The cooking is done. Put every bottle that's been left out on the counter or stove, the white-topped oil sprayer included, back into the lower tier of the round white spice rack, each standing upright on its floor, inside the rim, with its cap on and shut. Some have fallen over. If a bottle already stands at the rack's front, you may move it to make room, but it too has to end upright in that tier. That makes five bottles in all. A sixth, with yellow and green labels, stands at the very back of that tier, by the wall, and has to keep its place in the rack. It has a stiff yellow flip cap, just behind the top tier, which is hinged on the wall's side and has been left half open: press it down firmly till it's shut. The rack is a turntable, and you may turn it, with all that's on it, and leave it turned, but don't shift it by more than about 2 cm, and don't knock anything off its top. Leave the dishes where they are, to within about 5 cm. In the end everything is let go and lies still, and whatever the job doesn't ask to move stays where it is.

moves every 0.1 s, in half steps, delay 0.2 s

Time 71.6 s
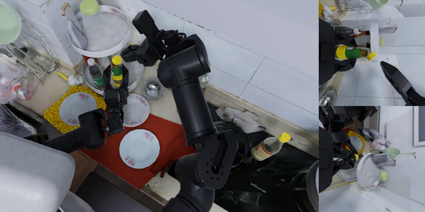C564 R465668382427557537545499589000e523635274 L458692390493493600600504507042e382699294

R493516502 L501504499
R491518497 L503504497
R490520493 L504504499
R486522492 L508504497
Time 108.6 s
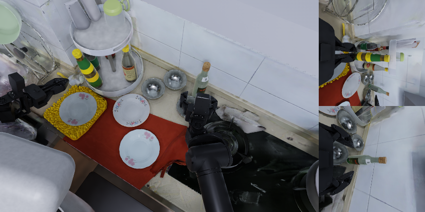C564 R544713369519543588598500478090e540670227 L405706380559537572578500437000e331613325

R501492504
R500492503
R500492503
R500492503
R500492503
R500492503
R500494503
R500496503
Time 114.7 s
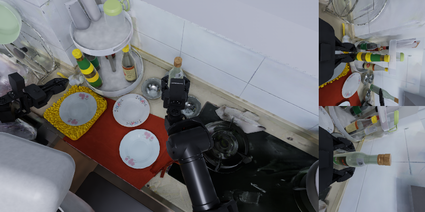C564 R518699380508536593600500491055e533675237 L405706380559537572578500437000e331613325

R450476496510494501490
R453476496508494500490
R445472494511494500490
R422472491513488501490
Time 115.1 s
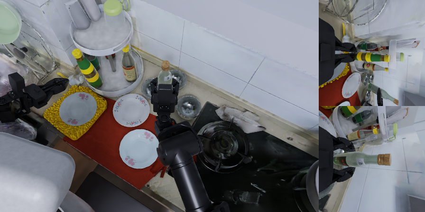C564 R507699378504532595600500496055e530679235 L405706380559537572578500437000e331613325

R450476496510492501490
R455476498508494500490e483516497
R443474495511494500490
R421474490513490501490
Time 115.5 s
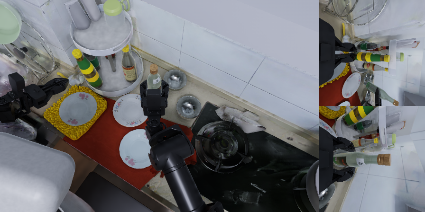C564 R496699376499529596600500502055e528681233 L405706380559537572578500437000e331613325

R452476495510494501490
R455476495510494501490
R442472494511492500490
R419474488513490501490
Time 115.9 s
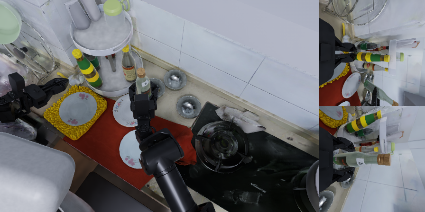C564 R485699374494525597600499506055e524685232 L405706380559537572578500437000e331613325

R449474495510494501490
R455476495510494501490
R445474494511492500490
R426476490510490501490
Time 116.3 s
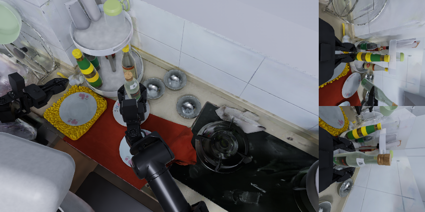C564 R473699371489521597599499511055e521687232 L405706380559537572578500437000e331613325

R449476495509494503490e476516499
R463472498510496501490e477514497
R469474498510496501490
R465474496509496503490
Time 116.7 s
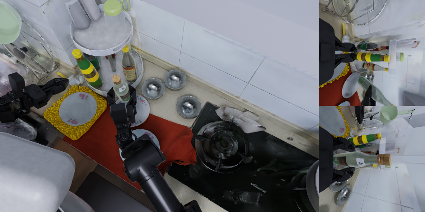C564 R462700369484518597599498516055e518689232 L405706380559537572578500437000e331613325

R469474498507496501490
R477474500507496501490
R483472500507498501490
R484472502507498501490
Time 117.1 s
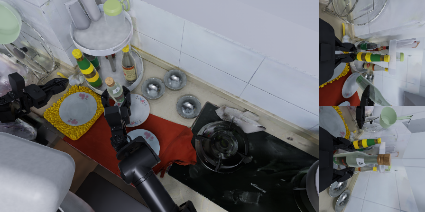C564 R457700368482517597598498519055e515691232 L405706380559537572578500437000e331613325

R487474502507498501490
R487472502507498501490
R489474503507500501490
R489476503507500501490
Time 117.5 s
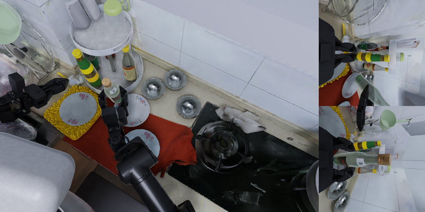C564 R454700367480516597598498520055e515691232 L405706380559537572578500437000e331613325

R492476503507498501490
R499476504
R501476504
R503476506
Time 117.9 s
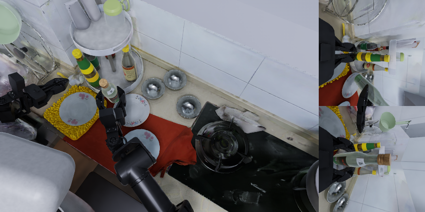C564 R452700367479515597598498521055e514691232 L405706380559537572578500437000e331613325

R503474506
R503474506
R503474506
R503474506
R503474506
R503478506
R501484504
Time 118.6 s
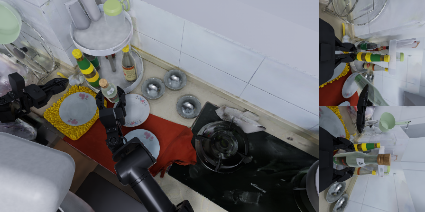C564 R452699367479514597598498521055e514691232 L405706380559537572578500437000e331613325

R499492501
R499494501
R499494501
R500494500
R500494500
R499494501
R500496500
R500496500
R500496500
R500496500
R500496500
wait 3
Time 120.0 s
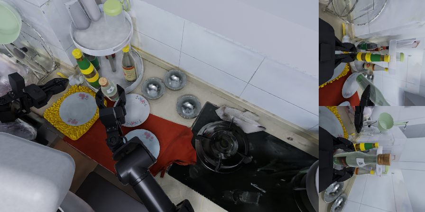C564 R452697367479512597598497521055e514691233 L405706380559537572578500437000e331613325

hold
R495502531
R490504560
R491502561
R494502561
R491506569
R491504561
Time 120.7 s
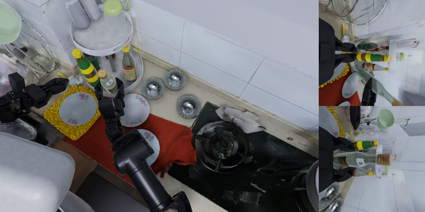C564 R450697377479512597598498521055e509691240 L405706380559537572578500437000e331613325

R495522548
R495542540497502500490
R497564523493502499490e486492523
R494562509493500499490e495492514
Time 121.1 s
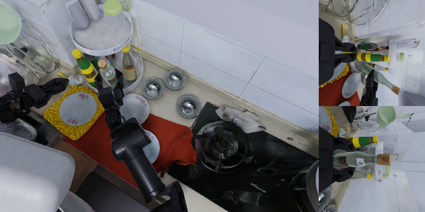C564 R449701389480512597598498520055e504689248 L405706380559537572578500437000e331613325

R499546501
R497538506490500499490
R494532509487498499490
R496526510487498499490
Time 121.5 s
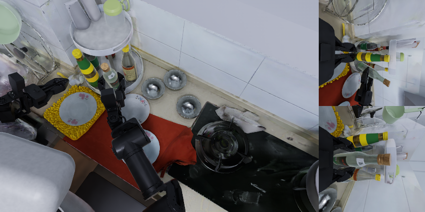C564 R448709390480516597598498520055e502688251 L405706380559537572578500437000e331613325

R502514516483500497490e510474532
R499508518479500496490e512466542
R496508516480500495490
R496506513483500497490
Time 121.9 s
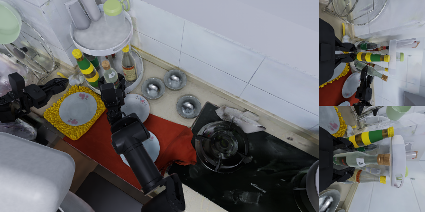C564 R448714393480528594598499521055e502685256 L405706380559537572578500437000e331613325

R499508510486500497490
R502510510489500497490
R502512510489500497490e505472527
R502512507487500499490e507470527
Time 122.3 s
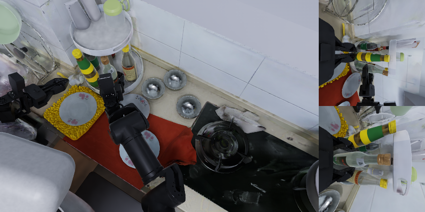C564 R447715395480537591598500521055e502680261 L405706380559537572578500437000e331613325

R501510504491500497490
R501508501
R500508497
R500508497
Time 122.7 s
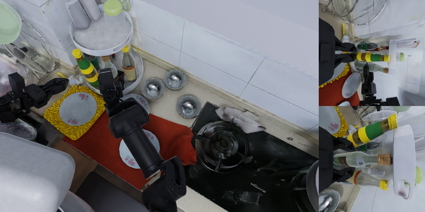C564 R447715396481542589598500521055e503677264 L405706380559537572578500437000e331613325

R500508497
R500508497
R500508497
R500508497
R500508497
R500508497
R500508497
R500506497
R500506497
R499506499
R499506499
R501506499
R501506499
R500506497
R501504496500500500519 L500500500500500500515
R501502496500500500519 L500500500500500500515
R503502494500500500517 L500500500500500500529
R504506493499500499507 L500500500500500500521
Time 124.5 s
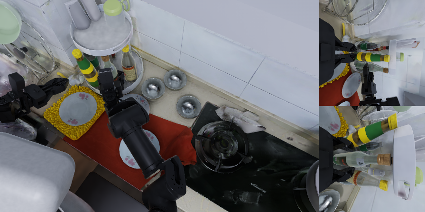C564 R447714396481542589598500521065e503677264 L405706380559537572578500437010e331613325

R509496467e535496487 L500500500500500500528
R515486442e555500470 L500500500500500500520
R512488456 L500500500500500500513
R508486455 L500500500500500500520
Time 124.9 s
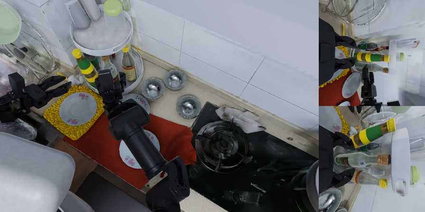C564 R449712390481542589598500521072e507677262 L405706380559537572578500437041e331613325

R511484443 L500500500500500500516
R513486449 L500500500500500500512
R509486459 L500500500500500500520
R509488462 L500500500500500500517
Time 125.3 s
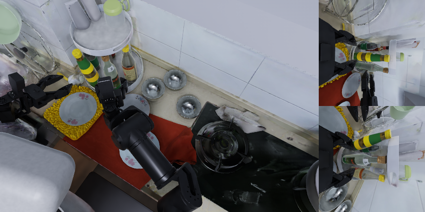C564 R450709382481542589598500521072e514677257 L405706380559537572578500437057e331613325

R509486467 L500500500500500500513
R508490474 L500500500500500500505
R507494479
R507498482
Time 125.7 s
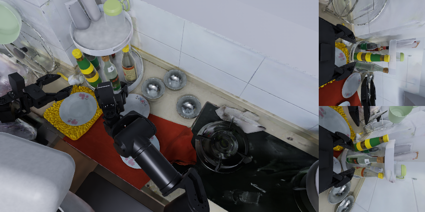C564 R451705375481542589598500521072e518678253 L405706380559537572578500437075e331613325

R507500484e515492496
R505500489e514492497
R506498491
R505500489
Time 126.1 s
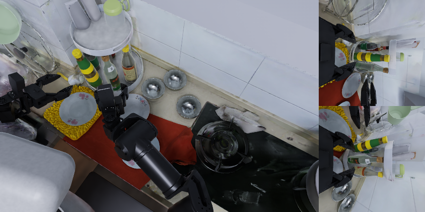C564 R452703372481542589598500521072e521677251 L405706380559537572578500437075e331613325

R505500489
R506502491
R503504494 L500500500500500500515
R504506496 L500500500500500500515
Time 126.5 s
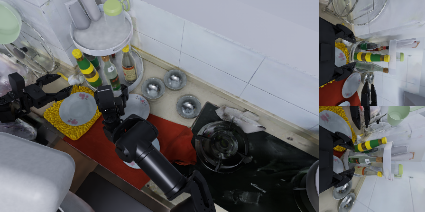C564 R452702371481542589598500521072e522677251 L405706380559537572578500437075e331613325

R503506497 L500500500500500500512
R504508499 L500500500500500500506
R504508499
R504508499
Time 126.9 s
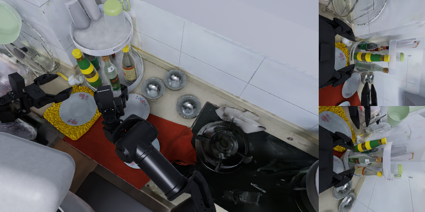C564 R452702370481542589598500521072e522677250 L405706380559537572578500437090e331613325

R504508499
R504508499
R504506499
R503504500
hold
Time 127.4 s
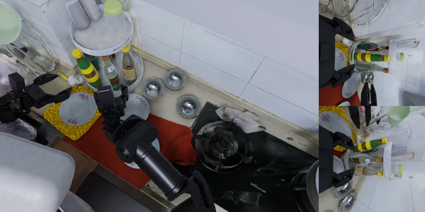C564 R452702370481542589598500521072e522677250 L405706380559537572578500437091e331613325

hold
hold
hold
hold
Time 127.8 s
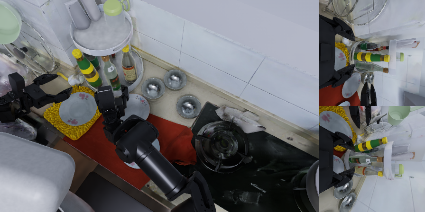C564 R452703370481542589598500521072e522677250 L405706380559537572578500437091e331613325

hold
hold
hold
hold
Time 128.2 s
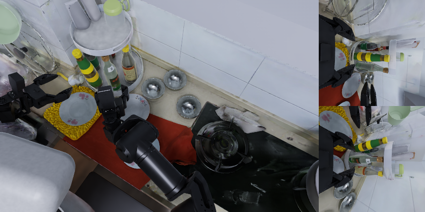C564 R453703370481542589598500521072e522677250 L405706380559537572578500437091e331613325

hold
hold
hold
hold
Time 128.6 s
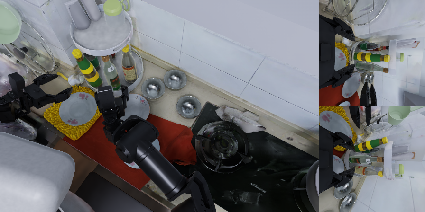C564 R453703370481542589598500521072e522677250 L405706380559537572578500437091e331613325

done
